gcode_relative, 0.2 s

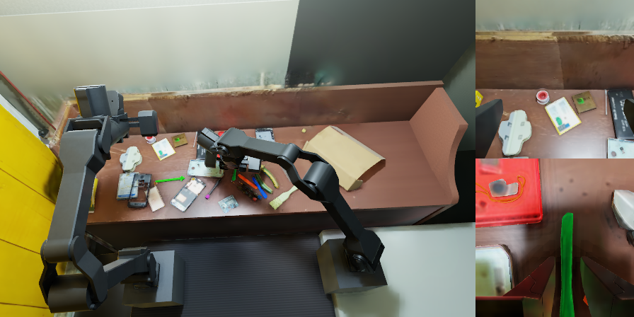R 346 32 21, 32 -10 -94, -23 -97 2, 18. L 352 314 295, 78 1 -62, 0 -100 -2, 86. Camera -138 41 854, 52 -2 -85, -7 -100 -2

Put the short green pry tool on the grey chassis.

T1 G91 G1 X0.0 Y-0.1 Z-3.6 A0.0 B0.0 C0.0 S18.9
